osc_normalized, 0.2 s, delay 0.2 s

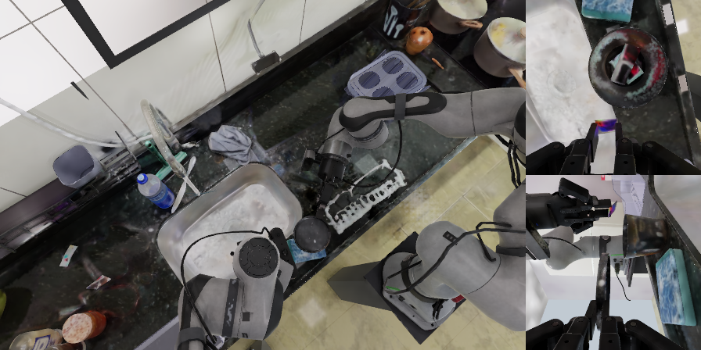R 299 -196 124, -56 82 -3, 2 -3 -100, 10. L 304 54 125, 4 8 -100, -95 30 -2, 21. Camera 254 44 1027, 25 -19 -95, -61 -80 0

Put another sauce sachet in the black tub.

[0.000, 0.000, 0.000, 0.000, 0.000, 0.000, 1.00, -0.027, -0.032, -0.017, -0.006, 0.005, 0.011, 1.00]
